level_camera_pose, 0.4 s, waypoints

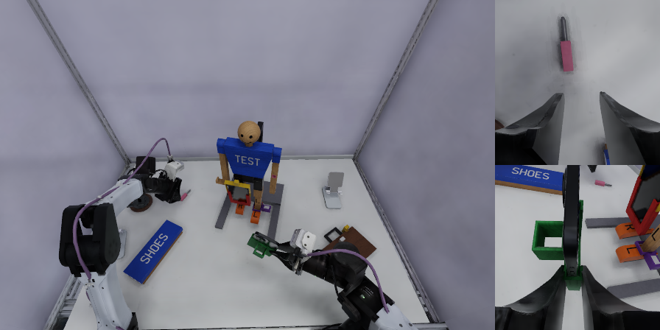R 76 635 280, -87 11 47, 45 -17 88, 16. L -297 761 562, 38 75 54, 83 -3 -56, 34. Camera 836, 0 72 69, 100 0 0
R519659320413511547545483588016 L426690391538575554583497444034

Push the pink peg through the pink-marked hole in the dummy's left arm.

R519659320412510547545482587000 L423693392533576555585500448034
